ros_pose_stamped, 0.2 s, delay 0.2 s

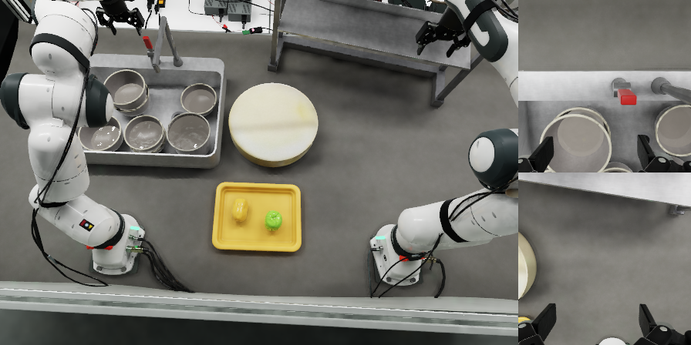R 519 -522 438, -11 1 -99, -6 -100 0, 89. L 678 506 310, -1 0 -100, 1 -100 0, 89. Camera -190 7 1220, 35 0 -94, 4 -100 1
right_pose: {position: {x: 0.5194, y: -0.5220, z: 0.4376}, orientation: {x: -0.998, y: 0.028, z: 0.057, w: 0.003}}
right_gripper: {position: 0.0889}
left_pose: {position: {x: 0.6776, y: 0.5061, z: 0.3103}, orientation: {x: -1.000, y: -0.006, z: 0.003, w: 0.001}}
left_gripper: {position: 0.0890}

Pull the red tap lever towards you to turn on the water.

left_pose: {position: {x: 0.6861, y: 0.5032, z: 0.3164}, orientation: {x: -1.000, y: 0.001, z: 0.004, w: 0.002}}
